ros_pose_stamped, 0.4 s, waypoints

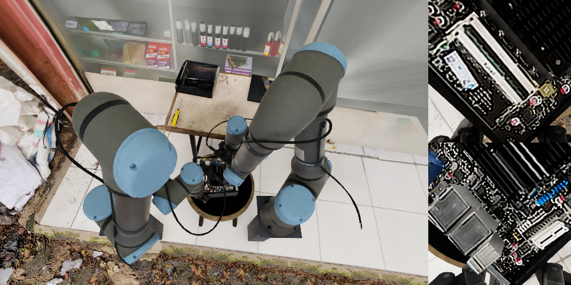R 282 -128 -79, -4 3 -100, 62 78 0, 56. L 108 25 -77, 4 -3 -100, -62 -78 0, 56. Camera -173 -46 968, 47 0 -89, 1 -100 1
right_pose: {position: {x: 0.2822, y: -0.1276, z: -0.0786}, orientation: {x: -0.328, y: -0.944, z: -0.008, w: 0.024}}
right_gripper: {position: 0.0555}
left_pose: {position: {x: 0.1079, y: 0.0248, z: -0.0774}, orientation: {x: 0.944, y: -0.330, z: 0.021, w: 0.006}}
left_gripper: {position: 0.0565}

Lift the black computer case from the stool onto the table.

right_pose: {position: {x: 0.2809, y: -0.1278, z: -0.0564}, orientation: {x: -0.327, y: -0.945, z: -0.009, w: 0.024}}
right_gripper: {position: 0.0128}
left_pose: {position: {x: 0.1086, y: 0.0255, z: -0.0541}, orientation: {x: 0.944, y: -0.328, z: 0.025, w: 0.010}}
left_gripper: {position: 0.0144}
